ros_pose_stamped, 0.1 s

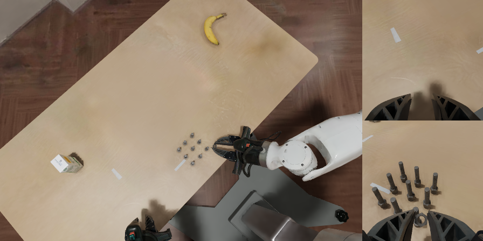R 410 -13 74, 68 42 -60, 50 -86 -3, 13. L 408 303 132, 46 -22 -86, -44 -90 0, 21. Camera 409 138 892, 17 -15 -97, -69 -73 -1
right_pose: {position: {x: 0.4100, y: -0.0128, z: 0.0738}, orientation: {x: -0.864, y: -0.228, z: -0.430, w: 0.129}}
right_gripper: {position: 0.0126}
left_pose: {position: {x: 0.4083, y: 0.3027, z: 0.1325}, orientation: {x: 0.940, y: -0.218, z: 0.255, w: 0.058}}
left_gripper: {position: 0.0211}

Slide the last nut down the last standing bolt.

right_pose: {position: {x: 0.4114, y: -0.0046, z: 0.0705}, orientation: {x: -0.844, y: -0.253, z: -0.452, w: 0.137}}
right_gripper: {position: 0.0059}
left_pose: {position: {x: 0.4083, y: 0.3026, z: 0.1323}, orientation: {x: 0.940, y: -0.217, z: 0.255, w: 0.057}}
left_gripper: {position: 0.0212}
